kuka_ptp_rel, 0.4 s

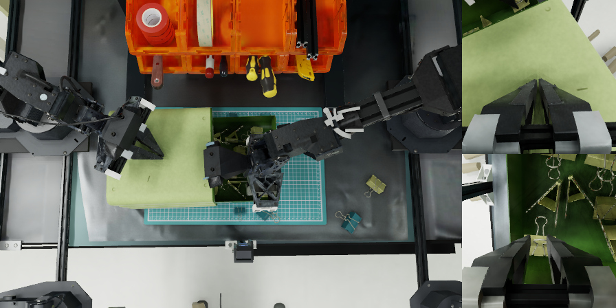R joints 19 17 -4 10 66 13, -187 -30 145, -21 12 -97, 98 7 -20, 16. L joints -24 -33 43 1 32 -1, -137 165 237, -30 -68 -67, -91 41 0, 0. Camera -275 24 1008, 18 0 -98, -1 -100 0

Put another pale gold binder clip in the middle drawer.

R: PTP_REL {A1 0.21, A2 0.09, A3 1.17, A4 -0.27, A5 -1.40, A6 0.63}
R: GRIP(30.5)
L: PTP_REL {A1 -0.09, A2 0.08, A3 0.06, A4 0.28, A5 -0.26, A6 -0.21}
